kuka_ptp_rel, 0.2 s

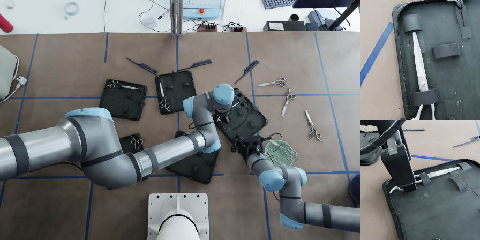R joints 8 -89 99 -39 51 67, 368 -292 18, 70 16 -70, 22 -98 -1, 0. L joints -26 -177 -18 -128 -106 -11, 487 -221 18, 7 -16 -98, -90 -43 1, 56. Camera 149 1 1041, 29 -1 -96, -3 -100 1

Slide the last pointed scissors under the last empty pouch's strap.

R: GRIP(0.0)
L: PTP_REL {A1 -0.01, A2 -0.14, A3 0.22, A4 -0.07, A5 -0.01, A6 0.01}
L: GRIP(46.0)
